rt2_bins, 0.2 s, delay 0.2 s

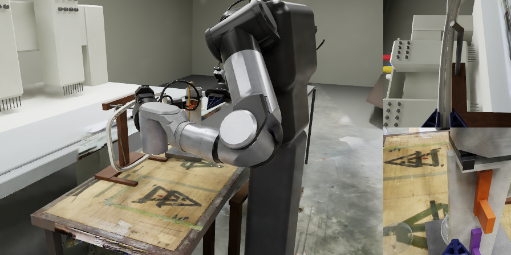R 272 -159 171, 1 95 -31, 100 -1 1, 0. L 344 165 256, 68 -73 3, 0 -4 -100, 9. Camera -344 993 497, 49 -82 -30, -86 -52 0

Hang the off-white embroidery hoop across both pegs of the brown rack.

0 128 128 128 128 128 128 255 128 128 128 128 128 128 107
